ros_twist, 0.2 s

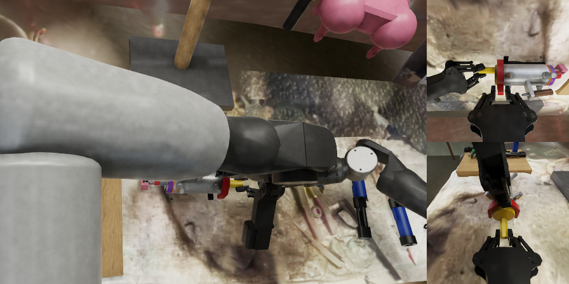R 392 -98 23, 3 87 -48, 100 -2 3, 17. L 394 -51 83, 27 0 -96, 3 100 0, 22. Camera 154 193 707, 43 -30 -85, -11 -95 28

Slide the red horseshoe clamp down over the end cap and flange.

right_twist: {linear: {x: 0.000, y: 0.000, z: 0.000}, angular: {x: 0.00, y: 0.00, z: 0.00}}
right_gripper: {position: 0.000}
left_twist: {linear: {x: -0.013, y: 0.002, z: 0.062}, angular: {x: 0.00, y: 0.00, z: 0.00}}
left_gripper: {position: 0.022}
